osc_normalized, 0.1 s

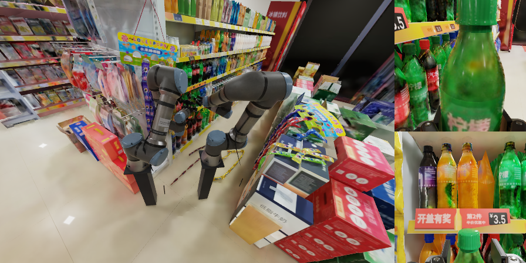R 422 -176 879, 69 72 10, 72 -69 0, 50. L 455 -148 773, 89 -40 -21, -41 -91 0, 62. Camera -576 3 1346, 75 -17 -63, -14 -99 9

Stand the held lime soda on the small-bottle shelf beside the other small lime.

[-0.001, 0.000, -0.005, 0.000, 0.000, 0.000, -0.15, 0.000, 0.000, 0.000, 0.000, 0.000, 0.000, 0.49]
